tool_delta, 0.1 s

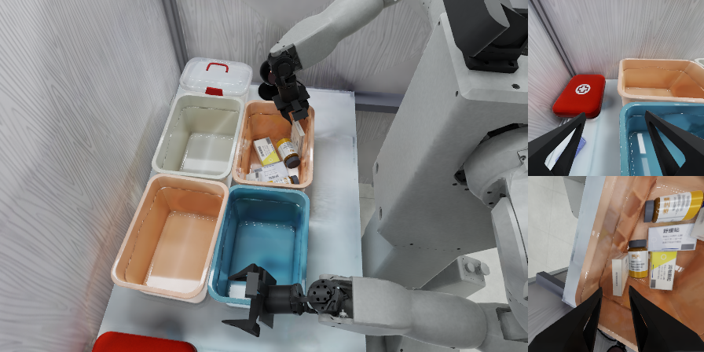R 104 870 787, 28 95 -12, -93 24 -28, 41. L -72 811 211, -93 36 9, 10 1 99, 89. Camera 1030, 0 84 55, 100 0 0

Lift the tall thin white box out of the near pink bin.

R494505518501498500501 L500500500500500500499
